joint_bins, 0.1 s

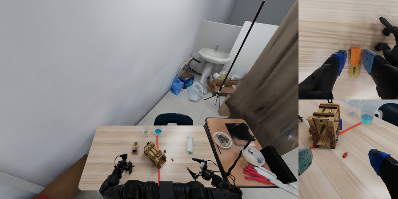R joints 0 76 -56 73 35 26 61, 234 -238 185, 62 75 -22, 77 -63 0, 79. L joints -9 -51 37 75 -60 12 46, 242 285 13, 22 0 -98, 5 -100 1, 23. Camera -109 75 1221, 70 2 -71, 3 -100 1

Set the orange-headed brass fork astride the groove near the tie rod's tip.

128 128 128 128 128 128 128 219 127 128 128 128 128 128 129 0
